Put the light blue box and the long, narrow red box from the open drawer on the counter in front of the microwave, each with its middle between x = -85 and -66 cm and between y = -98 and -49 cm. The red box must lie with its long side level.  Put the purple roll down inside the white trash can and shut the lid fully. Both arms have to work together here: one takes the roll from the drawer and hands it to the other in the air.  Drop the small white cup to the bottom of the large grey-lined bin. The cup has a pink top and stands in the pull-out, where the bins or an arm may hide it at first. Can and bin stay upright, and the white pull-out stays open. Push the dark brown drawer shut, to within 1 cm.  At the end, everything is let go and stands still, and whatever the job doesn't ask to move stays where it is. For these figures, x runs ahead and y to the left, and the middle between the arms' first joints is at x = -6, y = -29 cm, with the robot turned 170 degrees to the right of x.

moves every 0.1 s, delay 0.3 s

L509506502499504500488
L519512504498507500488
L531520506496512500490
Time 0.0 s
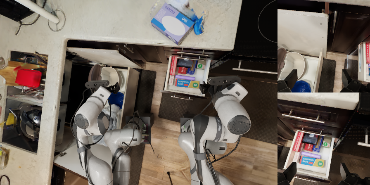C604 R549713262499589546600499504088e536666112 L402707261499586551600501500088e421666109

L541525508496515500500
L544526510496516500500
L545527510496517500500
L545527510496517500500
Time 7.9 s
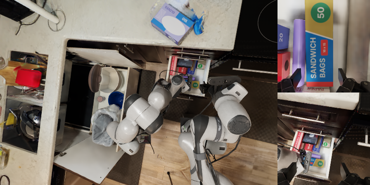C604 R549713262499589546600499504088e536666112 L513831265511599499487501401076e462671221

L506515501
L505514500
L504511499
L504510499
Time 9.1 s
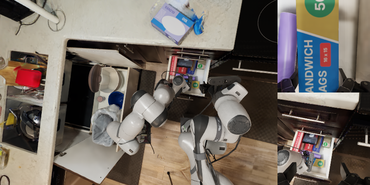C604 R549713262499589546600499504088e536666112 L515845265511599499487501401076e467683225

L503500499
L503500498499498499460
L502500498499498499460
L502500498500498500460
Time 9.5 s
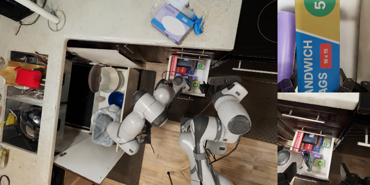C604 R549713262499589546600499504088e536666112 L515845265511599499487501401076e467684226

L500500499500498500460
L500500499500499500460
L500500499500500500460
hold
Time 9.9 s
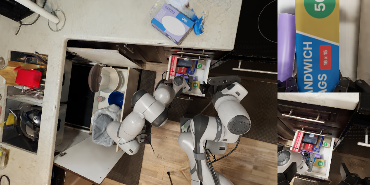C604 R549713262499589546600499504088e536666112 L516845265511599499488501401064e467684226

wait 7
L499489500
L498479501
L498466502
L496454503
L492446502
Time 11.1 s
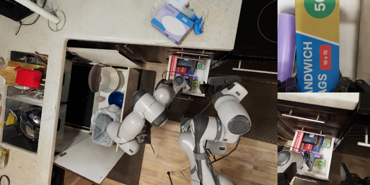C604 R549713262499589546600499504088e536666112 L516845265511599500488501401064e467683225

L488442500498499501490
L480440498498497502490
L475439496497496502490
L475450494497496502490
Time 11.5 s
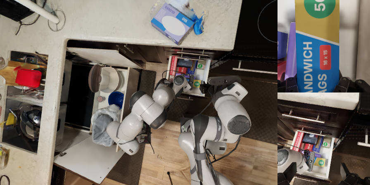C604 R549713262499589546600499504088e536666112 L518836268513599501488503401064e464677223

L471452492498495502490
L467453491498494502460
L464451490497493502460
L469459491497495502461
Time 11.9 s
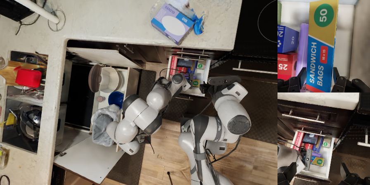C604 R549713262499589546600499504088e536666112 L515823269513599501492502400048e458667219

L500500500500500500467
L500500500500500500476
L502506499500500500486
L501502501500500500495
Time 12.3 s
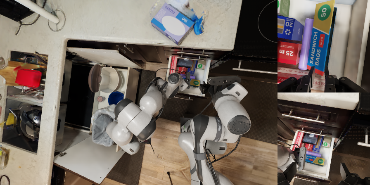C604 R549713262499589546600499504088e536666112 L509814269513599502497502400014e453660215

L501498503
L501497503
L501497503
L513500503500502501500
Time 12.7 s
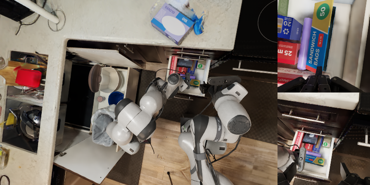C604 R549713262499589546600499504088e536666112 L509816268513599501496502400000e453660215

L524503503500505503500
L536507501499507505500
L543512500499509507500
L534511502499506506500
L533514503499506506500
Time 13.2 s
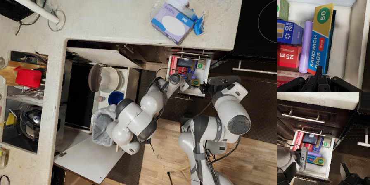C604 R549713262499589546600499504088e536666112 L514815268513599502492503400000e456662215

L532517504499506506500
L529521503499505506500
L526524501499503505500
L520528498499502504500
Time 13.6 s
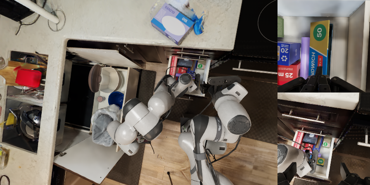C604 R549713262499589546600499504088e536666112 L526818267509600501484502401000e463667215

L515529498499501504500
L509528498500500503500
L506526499
L505524500
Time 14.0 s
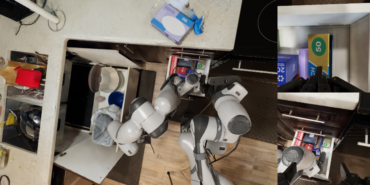C604 R549713262499589546600499504088e536666112 L534825266507600500481501402000e468674216

L505524501
L503517502
L502511504
L502497505501500501540
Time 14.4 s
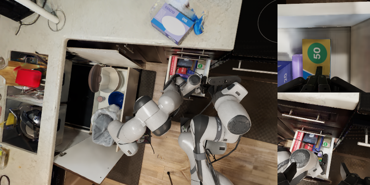C604 R549713262499589546600499504088e536666112 L536832264506600499482500402000e472679217

L503485505501500501540
L509484504501500502540
L512485502500500502540
L512487500500500503540
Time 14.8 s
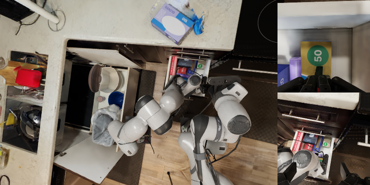C604 R549713262499589546600499504088e536666112 L538833264507600499482500402011e473681217

L507490500500500503540
L505493500500500503539
L503495501499500504531
L503496501499500504522
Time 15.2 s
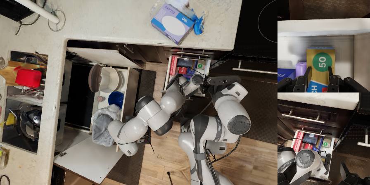C604 R549713262499589546600499504088e536666112 L543830265508600500482501402045e473681217

L504497502500500504514
L505498502500500503506
L505499501500500503500
L502501501500500503500
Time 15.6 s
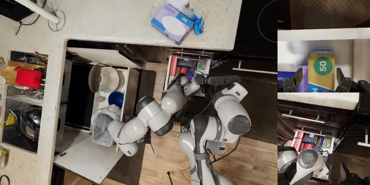C604 R549713262499589546600499504088e536666112 L545829265507600500482501402075e474681216

L499502501500500503500
L497502501499500504500
L496502502499500504500
L496501502500500503500
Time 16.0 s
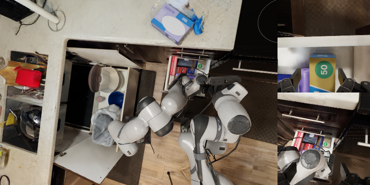C604 R549713262499589546600499504088e536666112 L547828265508600500482501402076e474681216

L496501502500500503500
L497501501
hold
hold
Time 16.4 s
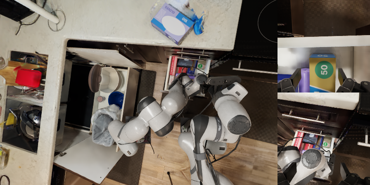C604 R549713262499589546600499504088e536666112 L547828265506600500482501402076e475682215

hold
hold
hold
hold
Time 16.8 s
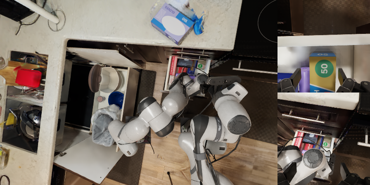C604 R549713262499589546600499504088e536666112 L547829265505600500481500402076e475682215

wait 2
L500509499
L500518497
L500526497
L502530498
L505523500
L507520501
L508517502
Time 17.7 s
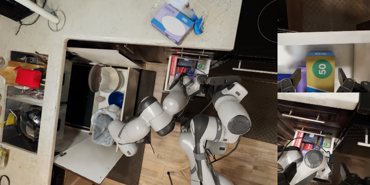C604 R549713262499589546600499504088e536666112 L545834264503600498481499402076e476685216

L508515502
L507511502
L506510502
L506509502
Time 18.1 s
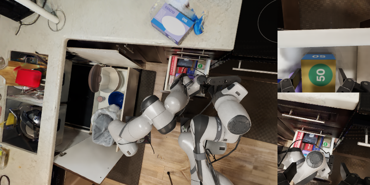C604 R549713262499589546600499504088e536666112 L545840264502600498481499402076e478689217

L506510502
L506511502
L506511501
L506509501
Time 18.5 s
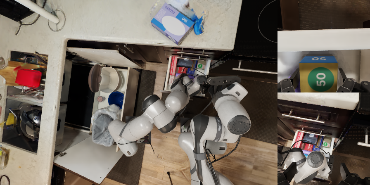C604 R549713262499589546600499504088e536666112 L545842264502600498481499402076e479692217

L506505501
L506503501
L506501501
L505500501
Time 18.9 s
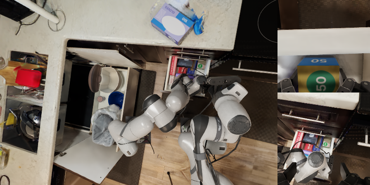C604 R549713262499589546600499504088e536666112 L545845264502600498481499402076e479694218

L505501500501500497460
L504501500500500498460
L502501498500500499460
L501501499500500499460
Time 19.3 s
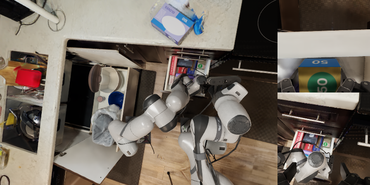C604 R549713262499589546600499504088e536666112 L546845265503600499481500402075e479694218

L500501499500500499460
L500501499500500499460
hold
hold
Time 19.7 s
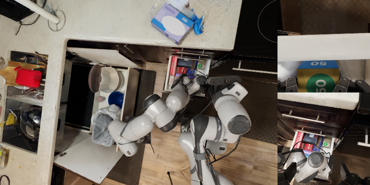C604 R549713262499589546600499504088e536666112 L547845265504600500481500402064e480694218

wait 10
R500500500500500500462 L499490497
R500500500500500500462 L497479496
R500500500500500500464 L495465494
R500500500500500500475 L491452492
R500500500500500500485 L487442491
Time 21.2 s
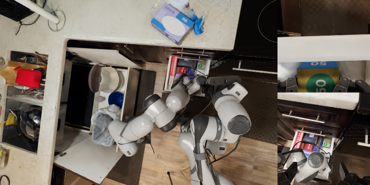C604 R549713262499589546600499504080e536666112 L547845265505600500481501402064e479694218

R500500500500500500495 L483438490
L473438491498500502490
L465440491497500503490
L463449492497501504490
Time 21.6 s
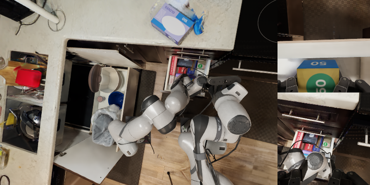C604 R549713262499589546600499504049e536666112 L549835265507600502481503402064e477686216

L459451493496502504490
L457452493496503504490
L455451494497504503490
L461458494497504503490
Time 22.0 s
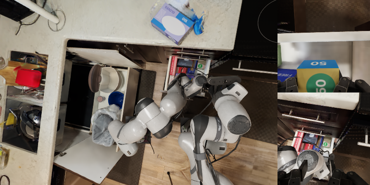C604 R549713262499589546600499504049e536666112 L543822265507600502482503402064e471675214

L460457493497504503490
L460455493497504503490
L458452494497505502490
L463458493497504502490
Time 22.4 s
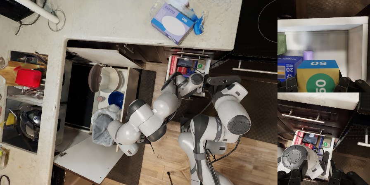C604 R549713262499589546600499504049e536666112 L535812267506600501481502402064e464666212

L462456493497504502490
L461455493497504502490
L459452493497505502490
L465459492497504502490
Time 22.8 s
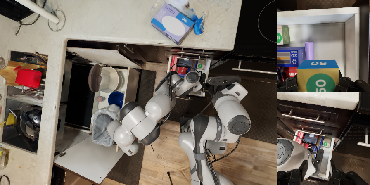C604 R549713262499589546600499504049e536666112 L527803268505600500479502402064e457659210

L465457492497504502490
L464456491497504502490
L462452492497505501490
L467459492497504501490
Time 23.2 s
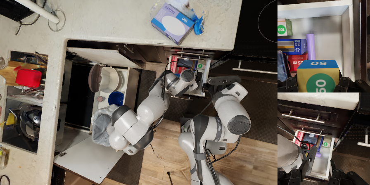C604 R549713262499589546600499504049e536666112 L520795269504600500477501403064e451653206

L466457492497504501490
L465456491497504501490
L463453491497504500490
L469460491497504500490
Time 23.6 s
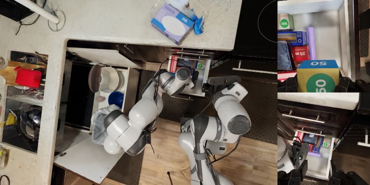C604 R549713262499589546600499504049e536666112 L512785270503600500475501403064e444648202

L468458491497504500490
L467457491497504500490
L464454492496504500490
L469460491497503500490
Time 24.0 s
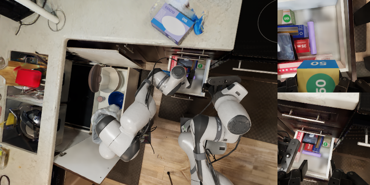C604 R549713262499589546600499504049e536666112 L504775272502600500473500404064e437644196

R499504501499502500500 L469459491497503499490
R498509502498505500500 L468458491497504499490
R497513502496507500500 L466455492496504499490
R497512503497506500500 L471461491496504499490
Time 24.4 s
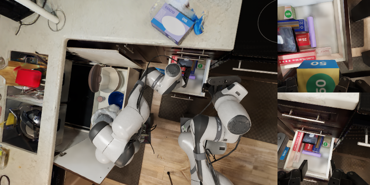C604 R549713262499589546600499504049e536666112 L496765273501600500471500404064e431641190

R497517505495509500500 L471459492497504499490
R497522506494512501500 L471458492497505499490
R495526507493515501500 L469455493497505499490
R496522507495512501500 L474461493497504499490
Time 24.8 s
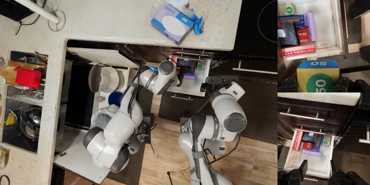C604 R548716262501590543600499499049e535664113 L489755274501600499469499405064e426639184

R496523507495513502500 L473459495497504499490
R495525507494514503500 L472457497497505499490
R493528507494516503500 L470453499497506499490
R494523507495513502500 L475460498498505499490
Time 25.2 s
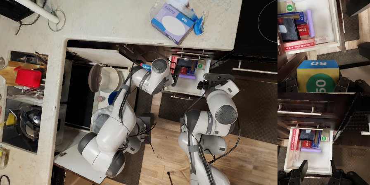C604 R546723262506593537599499487049e532660117 L481746275501600499468499405064e421638179

R494524506495513503500 L474459499498505500490
R493525506494514503500 L472458499498506500490
R492528506494516504500 L469455501498506500490
R494523506495513503500 L474461500498506500490
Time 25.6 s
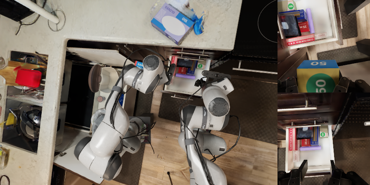C604 R544729263508595531597499476049e530657122 L475738276501600498466499406064e418637176

R494524506495514503500 L473460500498506500490
R493525506495515504500 L472459501497506500490
R492527506495516504500 L469456503497507500490
R493522506496513504500 L474463502498506500490
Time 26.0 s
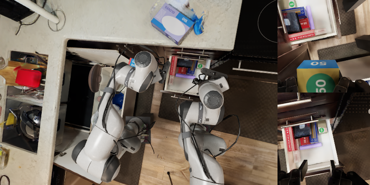C604 R542737263509597524593500463049e528652129 L467727279501600498463499407064e416637173

R493524506495514504500 L473462503498506500490
R493525506495515505500 L472462504498507500490
R492528506495516505500 L469459506498507500490
R493523506496513504500 L474465504498507500490
